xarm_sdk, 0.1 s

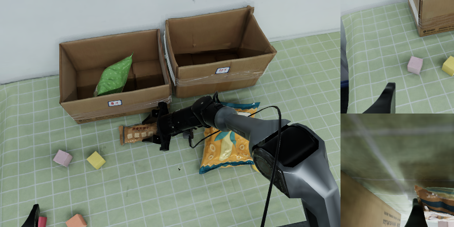R 420 27 21, 13 73 -67, -99 11 -7, 51. L 209 286 268, 80 -4 -60, -14 -98 -11, 89. Camera 135 4 755, 41 -7 -91, -16 -99 0
right.set_servo_cartesian([419.9, 27.0, 21.2, -173.8, 47.4, -91.9])
right.set_gripper_position(432)
left.set_servo_cartesian([209.1, 286.1, 268.0, -169.5, -52.3, -16.3])
left.set_gripper_position(755)

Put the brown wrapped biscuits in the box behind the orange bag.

right.set_servo_cartesian([416.5, 19.6, 55.5, -170.9, 47.3, -88.9])
right.set_gripper_position(389)
left.set_servo_cartesian([209.1, 286.2, 268.2, -169.5, -52.3, -16.3])
left.set_gripper_position(767)
